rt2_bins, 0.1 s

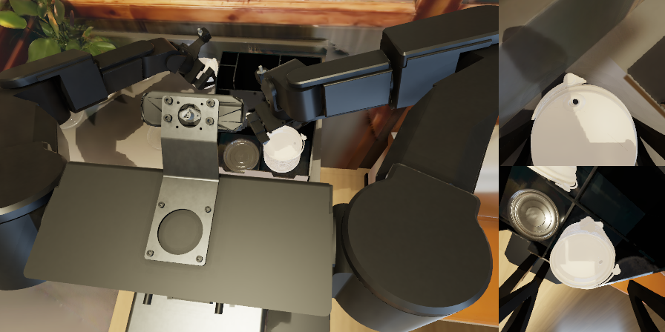R 414 -76 148, 0 0 -100, 56 -83 0, 95. L 669 173 17, 39 -36 -84, -68 -73 0, 89. Base. Camera 56 -84 773, 39 11 -92, 12 -99 -7

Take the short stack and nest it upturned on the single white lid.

0 128 129 129 130 126 129 1 127 129 132 128 128 128 37 128 128 128
